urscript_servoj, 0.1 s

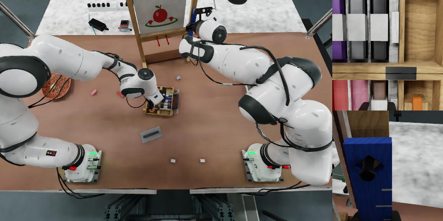R joints 68 42 -39 -96 57 187 -22, 749 -140 296, 85 18 -50, 21 -98 0, 31. L joints -8 29 -40 -130 36 147 18, 330 121 35, -1 0 -100, -100 9 1, 20. Camera -58 18 928, 36 1 -93, 0 -100 -1
servoj([1.1790, 0.7301, -0.6887, -1.6834, 0.9923, 3.2659, -0.3765]) # right
rq_move(168) # right
servoj([-0.1447, 0.4987, -0.7013, -2.2740, 0.6298, 2.5699, 0.3134]) # left
rq_move(197) # left

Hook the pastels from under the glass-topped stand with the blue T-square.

servoj([1.1849, 0.7246, -0.6906, -1.6930, 0.9921, 3.2734, -0.3823]) # right
rq_move(255) # right
servoj([-0.1426, 0.4911, -0.7024, -2.2822, 0.6319, 2.5806, 0.3105]) # left
rq_move(198) # left
